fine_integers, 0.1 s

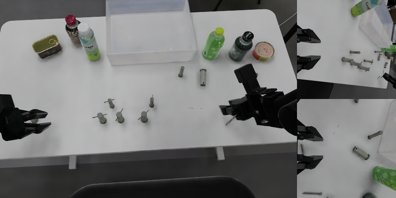R 435 -266 60, 34 29 -89, 48 -87 -10, 36. L 369 348 100, 33 -64 -69, -89 -45 0, 31. Camera 143 11 846, 38 0 -93, 1 -100 0
43521,-26564,6036,-27830,-6875,-6149,3643,36892,34848,9953,21860,-13380,9331,3104

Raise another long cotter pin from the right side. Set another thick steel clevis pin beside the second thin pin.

45934,-32696,5973,-29422,-5418,-4438,3648,37700,41505,9937,21498,-13965,9037,3524
